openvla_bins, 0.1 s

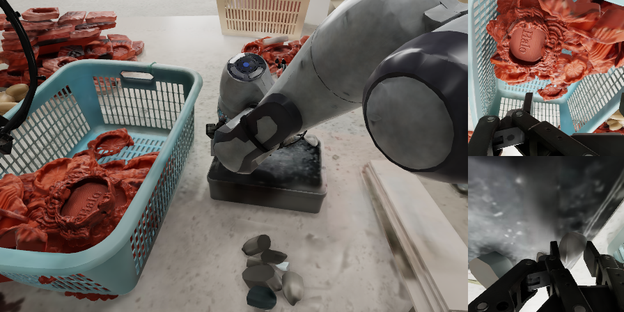R -10 -37 889, -9 36 93, -100 1 -9, 31. L -348 -8 434, -3 35 94, -100 5 -5, 88. Camera 672, 0 -75 -66

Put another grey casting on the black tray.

128 128 128 128 128 128 0 128 128 128 128 128 128 255
